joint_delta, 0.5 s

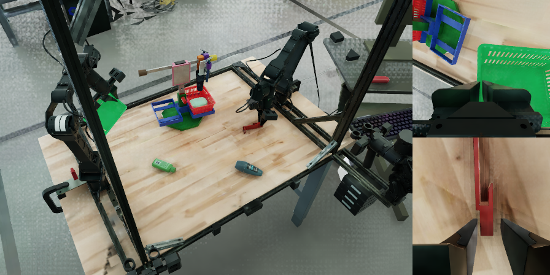R joints 16 60 23 -38 -6 38, -66 -289 24, -17 23 -96, 90 -35 -24, 21. L joints 59 80 76 -71 19 -48, 210 263 212, 5 -44 -90, -23 87 -44, 2. Camera -791 462 1036, 57 -36 -74, -53 -85 0

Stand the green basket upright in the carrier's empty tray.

R477419607310495475510 L488596568493531303498
